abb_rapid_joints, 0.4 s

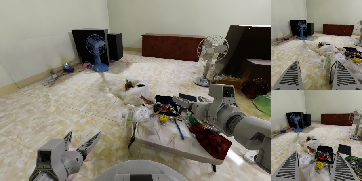R joints -88 -48 34 -167 92 -39 -55, 449 -224 395, 93 7 -36, 6 -100 -6, 119. L joints 128 -3 -7 -164 -5 16 -6, 337 246 280, 94 -3 -34, -2 -100 2, 119. Base. Camera 35 25 711, 84 -1 -55, -1 -100 0
T_ROB_R: MoveAbsJ [-88.0,-47.8,33.9,-167.4,92.1,-39.5,-55.3], vmax, fine, tool0;
T_ROB_R: g_MoveTo 118.7;
T_ROB_L: MoveAbsJ [128.2,-2.7,-7.4,-164.4,-5.4,16.1,-6.3], vmax, fine, tool0;
T_ROB_L: g_MoveTo 118.8;
Set_base [0.0,0.0,0.0];

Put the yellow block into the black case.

T_ROB_R: g_MoveTo 118.6;
Set_base [20.0,2.3,0.9];
